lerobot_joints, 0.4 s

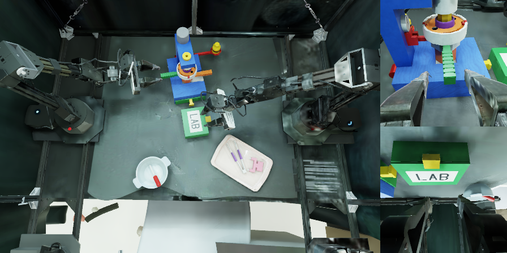R joints -6 -2 45 97 16 -108, -19 -42 95, -21 74 -64, -97 -24 5, 40. L joints 41 -6 68 37 -52 -16, 153 138 129, 19 -95 -25, -98 -20 -1, 41. Camera -300 20 983, 27 -1 -96, 1 -100 1
{"right_j1.pos": -6.0, "right_j2.pos": -1.6, "right_j3.pos": 44.7, "right_j4.pos": 97.1, "right_j5.pos": 15.7, "right_j6.pos": -108.0, "right_grip.pos": 62, "left_j1.pos": 41.4, "left_j2.pos": -5.8, "left_j3.pos": 67.9, "left_j4.pos": 36.8, "left_j5.pos": -52.1, "left_j6.pos": -15.6, "left_grip.pos": 63}

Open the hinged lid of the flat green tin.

{"right_j1.pos": -7.1, "right_j2.pos": -3.9, "right_j3.pos": 50.1, "right_j4.pos": 100.2, "right_j5.pos": 13.3, "right_j6.pos": -111.4, "right_grip.pos": 63, "left_j1.pos": 41.4, "left_j2.pos": -5.8, "left_j3.pos": 67.9, "left_j4.pos": 36.8, "left_j5.pos": -52.1, "left_j6.pos": -15.6, "left_grip.pos": 62}
